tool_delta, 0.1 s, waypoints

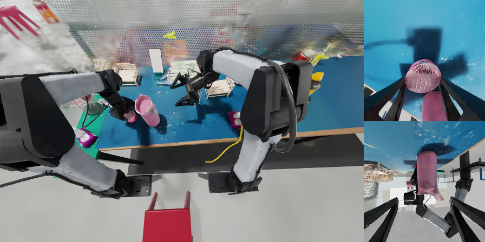R -25 391 311, -85 47 -22, 25 1 -97, 98. L -279 513 274, 0 100 0, 39 -1 92, 62. Camera 554, 1 91 42, 100 -1 0

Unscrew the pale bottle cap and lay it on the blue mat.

R502498501500501501501 L495499511501499501490
